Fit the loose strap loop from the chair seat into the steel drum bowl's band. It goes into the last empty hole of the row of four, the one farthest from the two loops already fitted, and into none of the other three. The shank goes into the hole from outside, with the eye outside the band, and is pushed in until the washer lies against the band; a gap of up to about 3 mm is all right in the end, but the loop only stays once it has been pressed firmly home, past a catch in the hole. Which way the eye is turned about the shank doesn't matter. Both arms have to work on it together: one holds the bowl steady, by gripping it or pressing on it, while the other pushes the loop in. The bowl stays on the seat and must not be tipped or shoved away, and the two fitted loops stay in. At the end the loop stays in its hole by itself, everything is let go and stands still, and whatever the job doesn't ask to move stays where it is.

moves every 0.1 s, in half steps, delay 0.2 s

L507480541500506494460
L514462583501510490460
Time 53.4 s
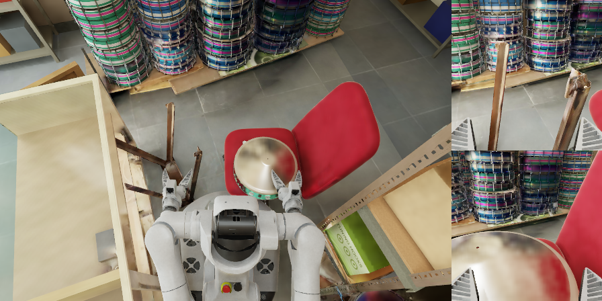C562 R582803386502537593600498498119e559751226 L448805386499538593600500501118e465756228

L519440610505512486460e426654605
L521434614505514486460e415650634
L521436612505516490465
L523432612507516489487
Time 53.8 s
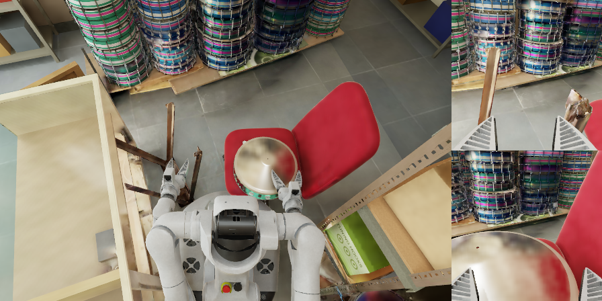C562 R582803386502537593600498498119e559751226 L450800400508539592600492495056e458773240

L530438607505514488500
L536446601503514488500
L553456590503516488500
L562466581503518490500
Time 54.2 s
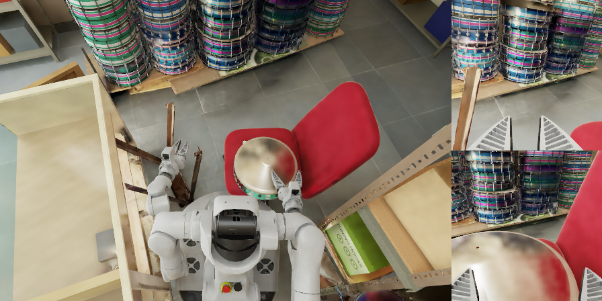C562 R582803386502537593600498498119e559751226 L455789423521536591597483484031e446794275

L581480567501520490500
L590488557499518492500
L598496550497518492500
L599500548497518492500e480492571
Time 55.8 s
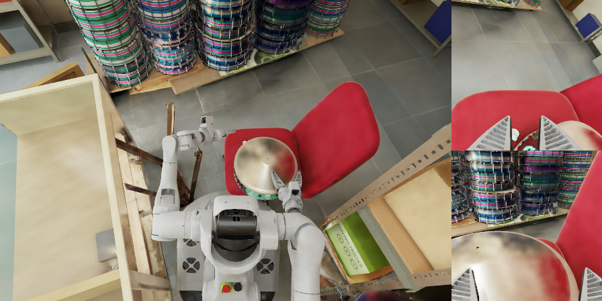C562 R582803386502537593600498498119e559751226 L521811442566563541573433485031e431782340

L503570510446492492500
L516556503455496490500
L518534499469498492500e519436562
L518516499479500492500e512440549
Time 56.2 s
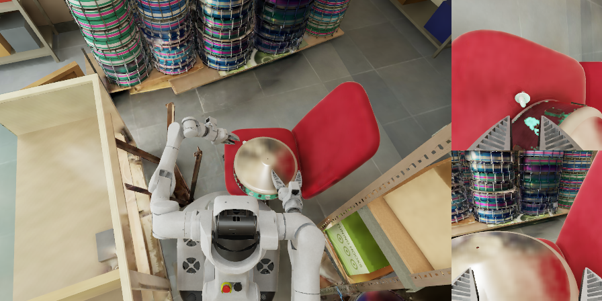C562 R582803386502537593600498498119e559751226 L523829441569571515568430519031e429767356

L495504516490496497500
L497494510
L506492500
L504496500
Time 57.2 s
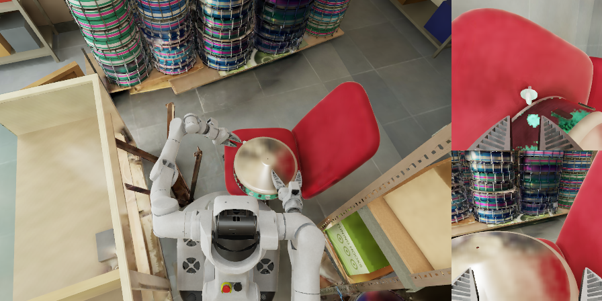C562 R582803386502537593600498498119e559751226 L525832441571570508566429526031e432759364

L527522510504500500493
L521516510
L519518510502498500500e505484510
L517516509e503484510
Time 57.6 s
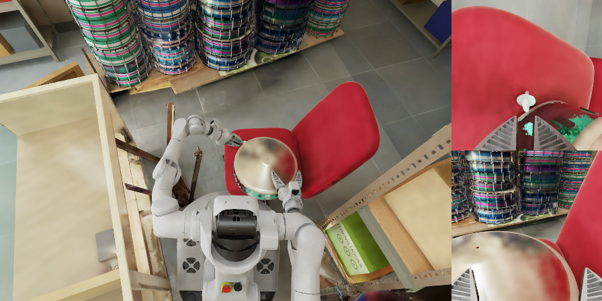C562 R582803386502537593600498498119e559751226 L530836443571569510566429524016e435758365

L501506516
L503508510
L508512505
L508510505
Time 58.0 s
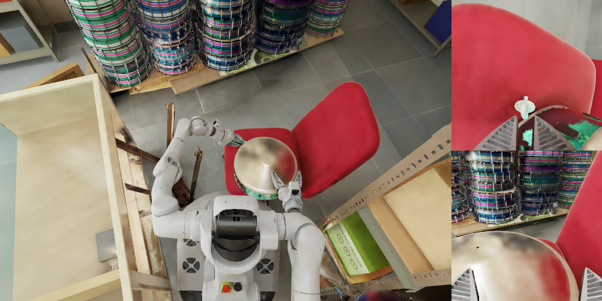C562 R582803386502537593600498498119e559751226 L533839444571569511566428524016e437756367

L508510503
L508510503
L508510505
L504506504
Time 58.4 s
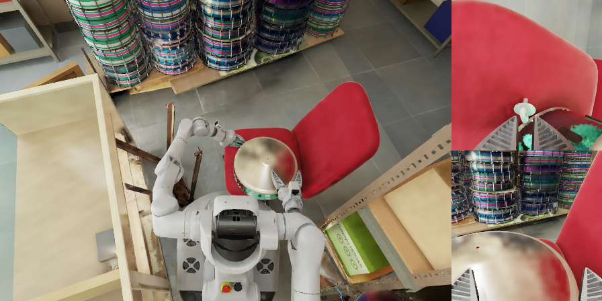C562 R582803386502537593600498498119e559751226 L535840444571569511566428524016e439756368

hold
hold
hold
hold
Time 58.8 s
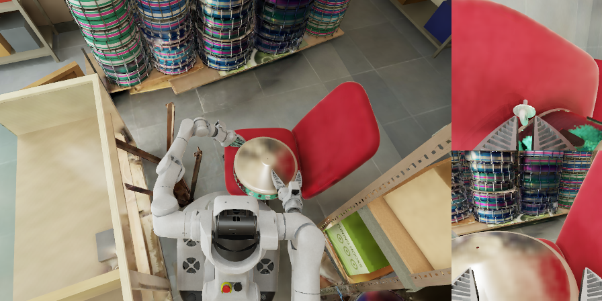C562 R582803386502537593600498498119e559751226 L536841444571569511566428524016e440755369

L498502502502500502483
L500500500502500502483
L500502498500500500494
L498504498500500500495
L498500498500500500495
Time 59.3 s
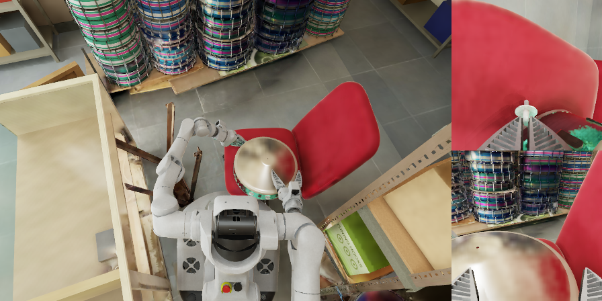C562 R582803386502537593600498498119e559751226 L536841445571569512566429523006e439756368

hold
hold
hold
hold
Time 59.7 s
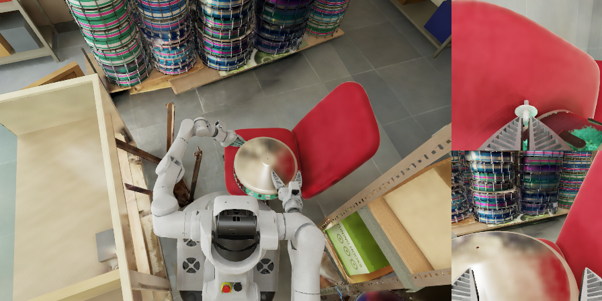C562 R582803386502537593600498498119e559751226 L536841444571570511566429523006e439756368

L496486502
L490474503502502500495
L484456501513516507495
L480442494523530512495
L478428498531538514495
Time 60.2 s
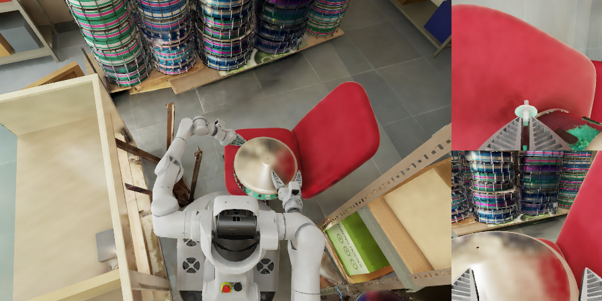C562 R582803386502537593600498498119e559751226 L534837444570570511568429519005e437754369

L478422500533542517495
L478420498533544517495e488418527
L480418498533544515495e484414523
L480420500535544515495
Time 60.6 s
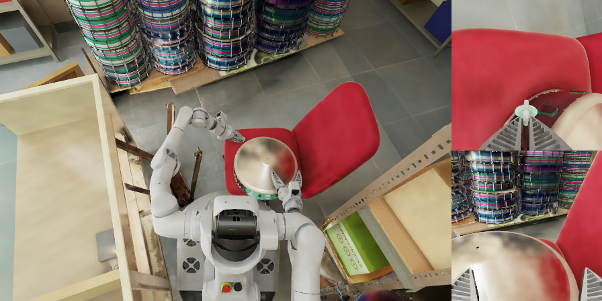C562 R582803386502537593600498498119e559751226 L530824441565576506576437483005e435743372

L490424493533544515495
L506436478529546514495
L510440479529546512495
L525450468527548510495
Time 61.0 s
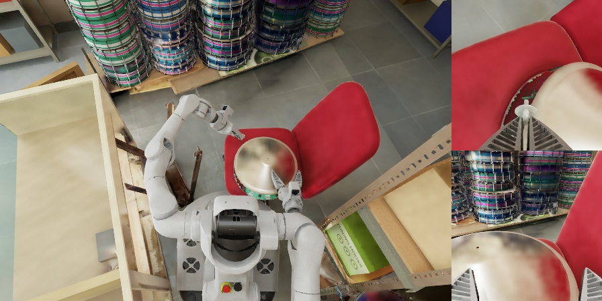C562 R582803386502537593600498498119e559751226 L529812438558582503570453447005e434729375

L535462459525550510495
L544464455525552510495e523424508
L548462456525552510495e530416506
L547454464527550508495
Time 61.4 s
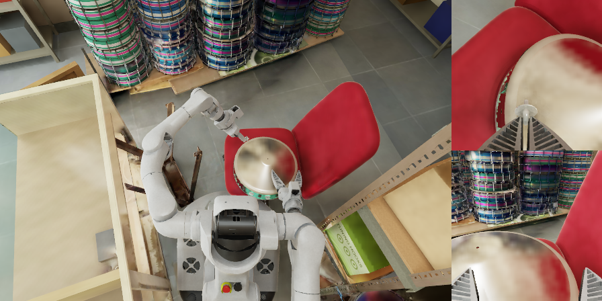C562 R582803386502537593600498498119e559751226 L534808428551586497549468419005e436717377

L549458458525552508495
L550466452523552510495
L550466452525552510495
L550468452525552510495e549432492
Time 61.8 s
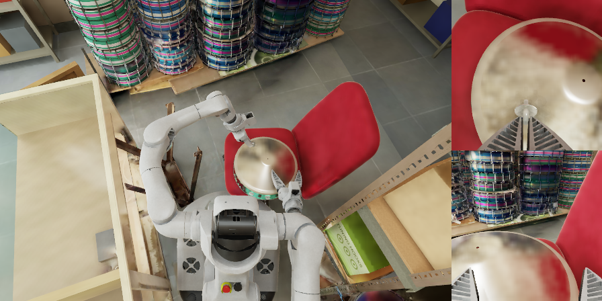C562 R582803386502537593600498498119e559751226 L542802420543590495518486403005e443704377

L548468450523552512495e553434490
L550468456525552510495
L546478449523552510495
L533500458515540507495
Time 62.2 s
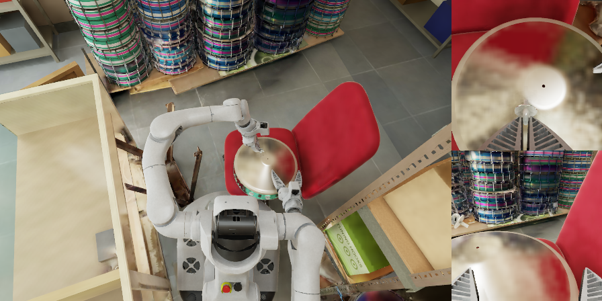C562 R582803386502537593600498498119e559751226 L551797410534594497483503401005e452694376

L524516472508528505495
L513520483504518504495
L511514489504512502495
L504506496504506502495
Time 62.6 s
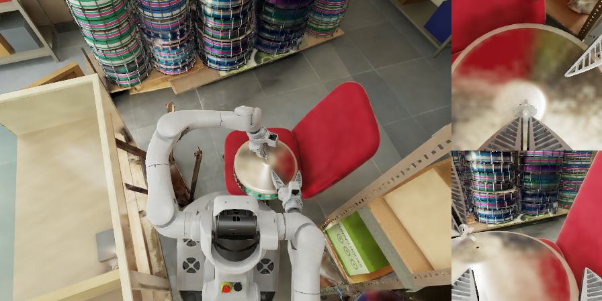C562 R582803386502537593600498498119e559751226 L556799403530595496462508408005e458690375

hold
hold
hold
hold
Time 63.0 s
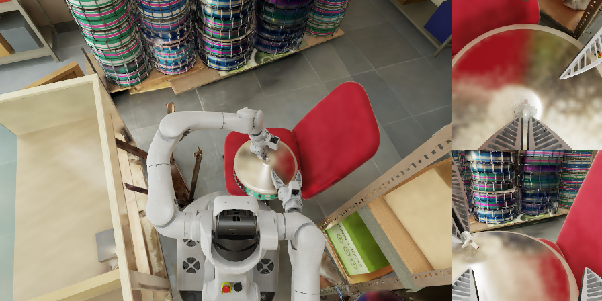C562 R582803386502537593600498498119e559751226 L557800402529596496460509409005e460690375

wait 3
L500502500
L500506500
L500510500
L500512500
L502508500
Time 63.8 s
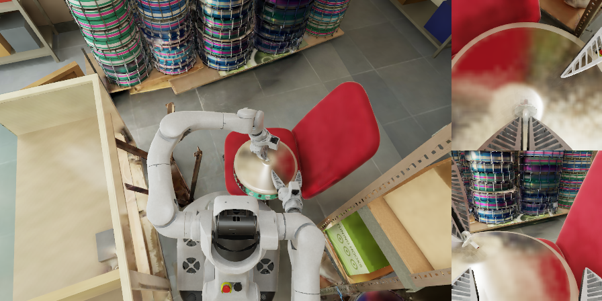C562 R582803386502537593600498498119e559751226 L557801403528596497459509409005e460690375

L504504498
L504502500
hold
hold
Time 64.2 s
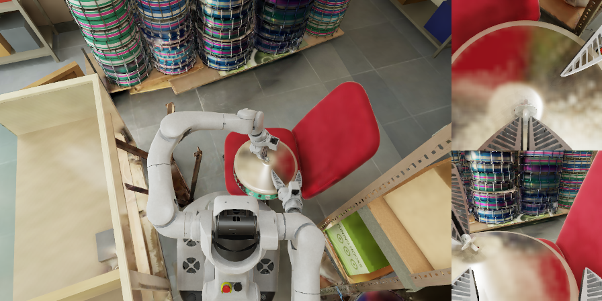C562 R582803386502537593600498498119e559751226 L557802402528596497459509409005e460691375

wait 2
L500500502500500498514
L500500502500500498512
L496498502511500515510
L496498500522500532500
L500494500529502538500
L500496498529502538500
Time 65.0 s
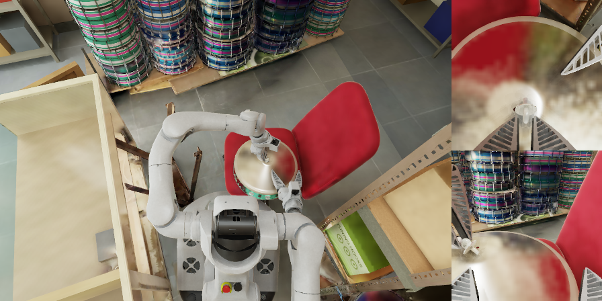C562 R582803386502537593600498498119e559751226 L556802403519598504459512410015e468689373

L500496498523502534500
L502496498520502530500
L504496500514502521500
L504498496511502515500
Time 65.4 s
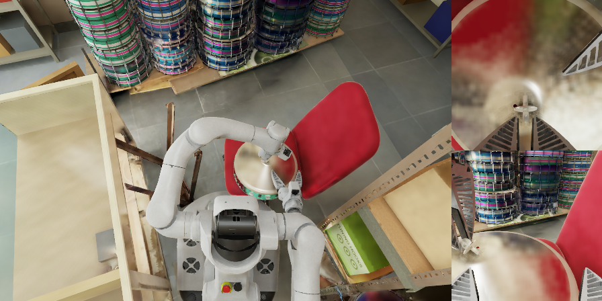C562 R582803386502537593600498498119e559751226 L556802403495598520454516413015e489684364

L500498500506500506500
L498496500
L496496502
L496496502
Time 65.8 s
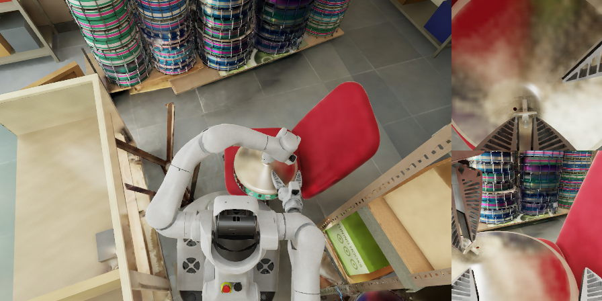C562 R582803386502537593600498498119e559751226 L557803402490596525452517414015e498684358

L496496502
L496498502
hold
hold
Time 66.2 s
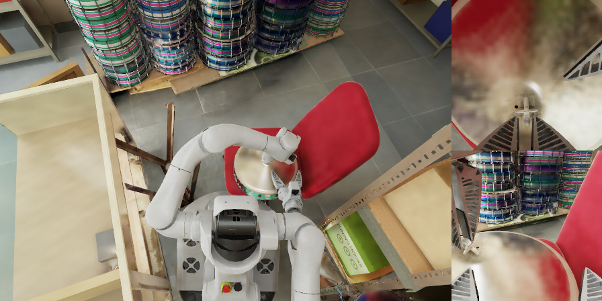C562 R582803386502537593600498498119e559751226 L556802403490596525452517414015e498684358

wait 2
L500502496503492508500
L502504494509482515500
L508502497507490509500
L505514482500490502500e500548522
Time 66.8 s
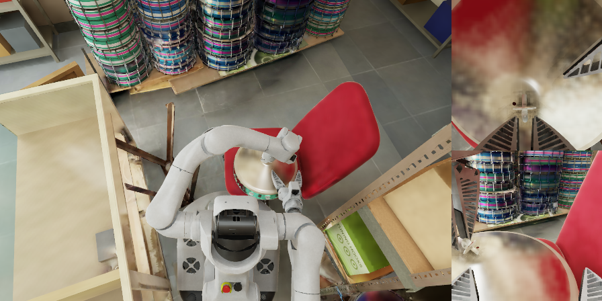C562 R582803386502537593600498498119e559751226 L556801405484595528454518413015e500687358

L504520480496492502500
L503512490e502500500
L502506496e502490494
Le501486492
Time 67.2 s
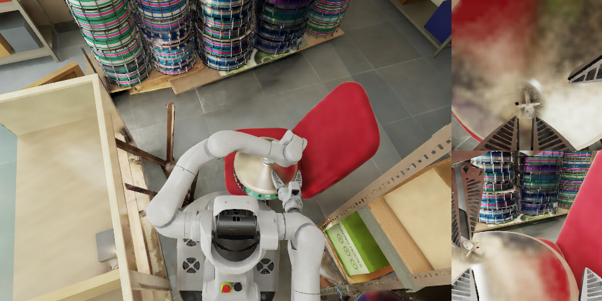C562 R582803386502537593600498498119e559751226 L556802403482594527458518411015e501694360

Le501484492
Le501484492
Le501484492
Le501484492
Le501482492
L500492498500500500506
L502484496502500498506
L503482492504502496500
L501484490506504494500
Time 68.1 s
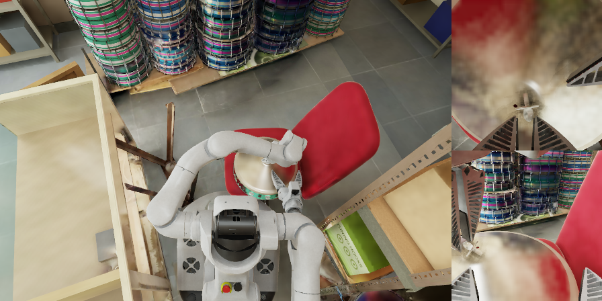C562 R582803386502537593600498498119e559751226 L557801402483595527458518411019e501693360

L500490494507504492500e492442479
L502484506511504491500
L501486512508502495500
L498492506
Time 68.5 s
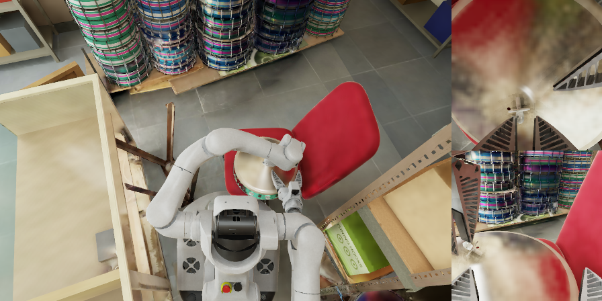C562 R582803386502537593600498498119e559751226 L558800400488594531457524413019e499687359

L496498502
hold
hold
hold
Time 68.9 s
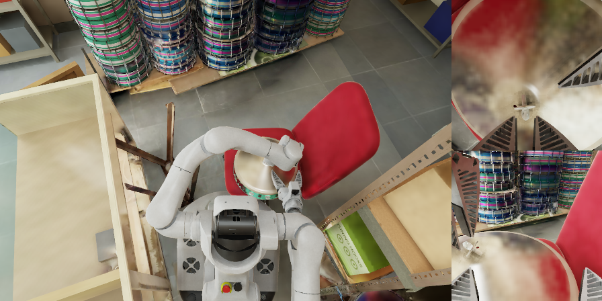C562 R582803386502537593600498498119e559751226 L558799400489594532457525413019e499685358

hold
L500506502
L500510504
L500514504
L502512502
L502510502e509496491
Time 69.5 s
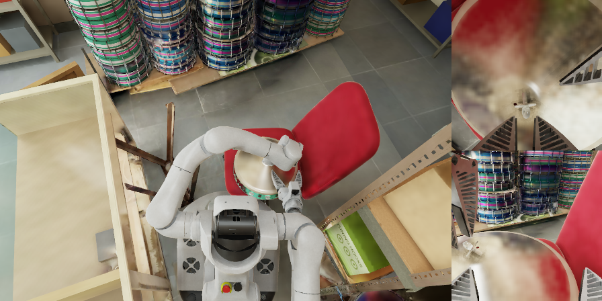C562 R582803386502537593600498498119e559751226 L557800401489594533457525413019e499685358

L502510504e509492489
L508504507
L506504504
L504504500
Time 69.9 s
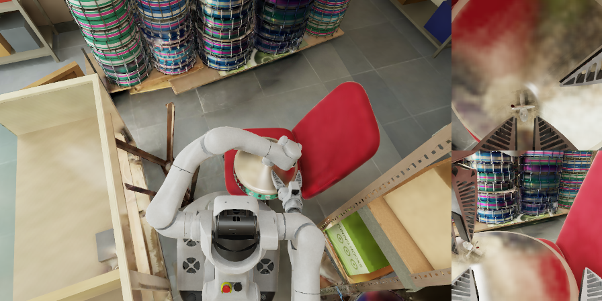C562 R582803386502537593600498498119e559751226 L556802402489594533458525413019e499685357

L504502498
L504502498
L504502498
L504502498
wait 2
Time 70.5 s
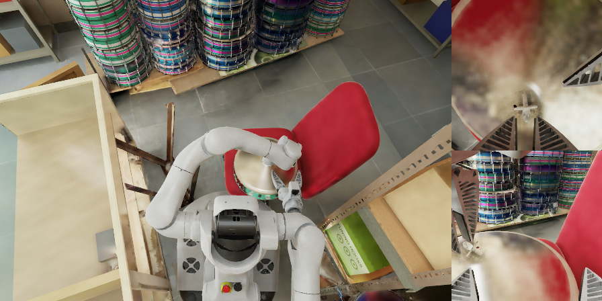C562 R582803386502537593600498498119e559751226 L557802402489594533458525413019e500685357

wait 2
L502502498
L504502496
L504502496
hold
Le507490489
Le507490489
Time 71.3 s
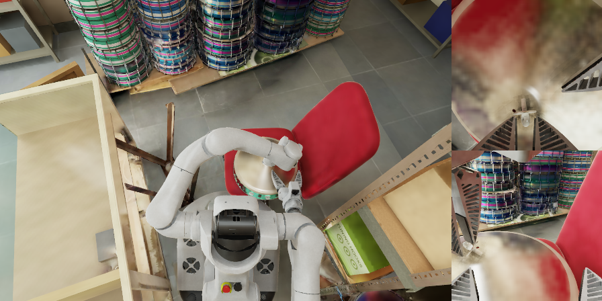C562 R582803386502537593600498498119e559751226 L558803401489594533457525413019e500685357

L504492506
hold
hold
hold
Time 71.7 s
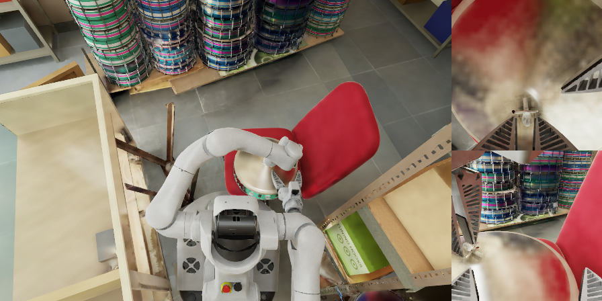C562 R582803386502537593600498498119e559751226 L558803401489594532457525413019e501684356

hold
hold
hold
hold
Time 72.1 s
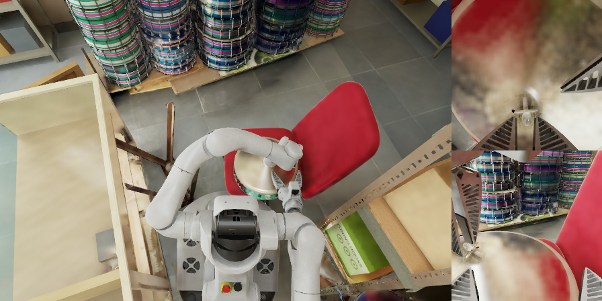C562 R582803386502537593600498498119e559751226 L558803401489594532458525413019e501684356

L500500500500500500480
L500500500500500500480
L500500500500500500494
L500500500500500500495
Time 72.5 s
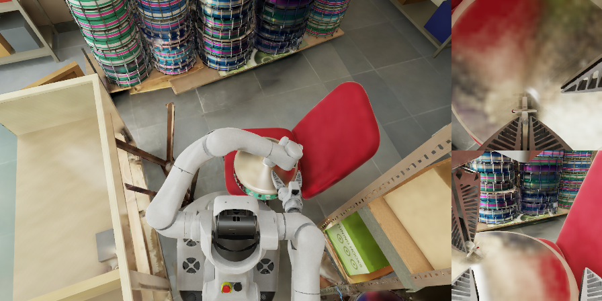C562 R582803386502537593600498498119e559751226 L558803401489594532458525413006e501684356

L500500500500500500495
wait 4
L496486504500504496495
L494474506498508494495
L492480505498504496495
L496492504
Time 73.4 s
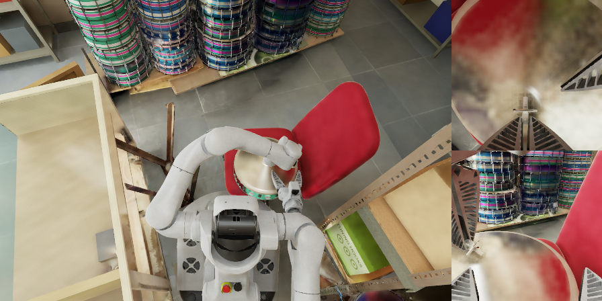C562 R582803386502537593600498498119e559751226 L557801402492594533456526414006e499683357

hold
hold
hold
R500500500500500500460 L481490537499516486495
R500500500500500500460 L464482575496530470495
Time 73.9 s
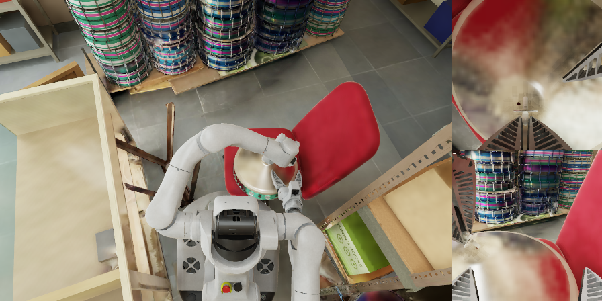C562 R582803386502537593600498498119e559751226 L557800402493594532456526414006e490680360

R500500500500500500460 L446480600495532463495
R500500500500500500460 L442484596495532463495
R500500500500500500460 L439498586499530464495
R500500500500500500460 L434514577501530464495
